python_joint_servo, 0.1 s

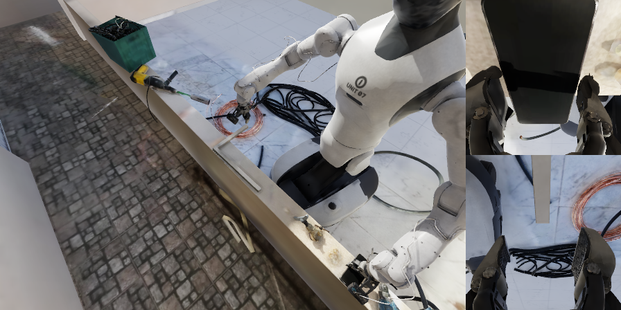R joints -97 -42 89 -83 -48 -15 69, 246 -483 110, -1 1 -100, 23 -97 -1, 69. L joints 85 -50 -75 -59 40 -3 -54, 233 504 39, 0 0 -100, 20 -98 0, 72. Camera 742 273 1092, -26 -47 -84, -87 49 0
right.servo_j([-1.685, -0.738, 1.558, -1.450, -0.842, -0.269, 1.210])
right.gripper.move(0.069)
left.servo_j([1.486, -0.875, -1.308, -1.024, 0.704, -0.045, -0.950])
left.gripper.move(0.072)

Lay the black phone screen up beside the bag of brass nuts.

right.gripper.move(0.070)
left.servo_j([1.450, -0.899, -1.292, -0.956, 0.719, -0.067, -0.922])
left.gripper.move(0.032)
